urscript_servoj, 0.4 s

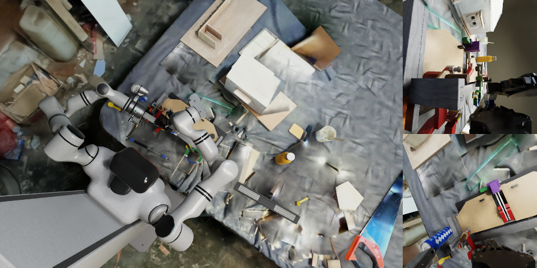R joints 85 95 -118 -76 -95 -87 274, 305 70 155, -2 34 -94, -37 -88 -31, 5. L joints -5 -85 108 98 -119 -60 -4, 265 51 147, 15 -93 -33, 1 -33 94, 9. Camera 179 -200 1321, 14 11 -98, 63 -78 0
servoj([1.4789, 1.6642, -2.0563, -1.3255, -1.6597, -1.5133, 4.7901]) # right
rq_move(237) # right
servoj([-0.0915, -1.4831, 1.8852, 1.7084, -2.0830, -1.0424, -0.0733]) # left
rq_move(221) # left

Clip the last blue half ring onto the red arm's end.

servoj([1.4789, 1.6642, -2.0566, -1.3255, -1.6597, -1.5124, 4.7901]) # right
rq_move(177) # right
servoj([-0.0915, -1.4844, 1.8867, 1.7113, -2.0830, -1.0416, -0.0753]) # left
rq_move(255) # left
